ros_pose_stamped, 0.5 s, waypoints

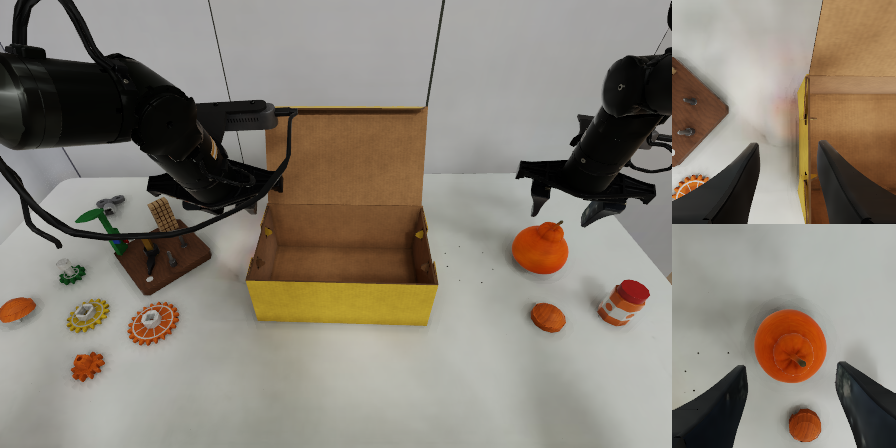R 431 -360 120, 22 -9 -97, -39 -92 0, 63. L 406 129 166, 47 -6 -88, -5 -100 5, 41. Camera 15 -16 491, 73 1 -68, -1 -100 -2
right_pose: {position: {x: 0.4307, y: -0.3601, z: 0.1202}, orientation: {x: 0.973, y: -0.197, z: 0.119, w: 0.024}}
right_gripper: {position: 0.0634}
left_pose: {position: {x: 0.4059, y: 0.1285, z: 0.1658}, orientation: {x: 0.970, y: -0.017, z: 0.241, w: 0.029}}
left_gripper: {position: 0.0410}

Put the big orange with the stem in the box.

right_pose: {position: {x: 0.4307, y: -0.3601, z: 0.1204}, orientation: {x: 0.973, y: -0.198, z: 0.119, w: 0.024}}
right_gripper: {position: 0.0645}
left_pose: {position: {x: 0.4362, y: 0.2462, z: 0.1556}, orientation: {x: 0.967, y: 0.069, z: 0.247, w: 0.002}}
left_gripper: {position: 0.0418}
